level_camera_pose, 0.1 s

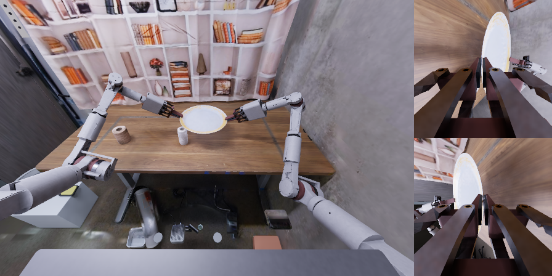R 116 430 640, -75 56 36, 58 82 -6, 3. L -151 426 664, 81 57 16, 59 -81 -6, 3. Base. Head 0 42. Camera 570, 0 66 75, 100 0 0
R529608410425556536558582494003 L462606416581557516559419494003 B500500500 E500500

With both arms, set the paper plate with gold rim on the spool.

R526608409425555536557582494000 L460606415580557516559419494000 E500499
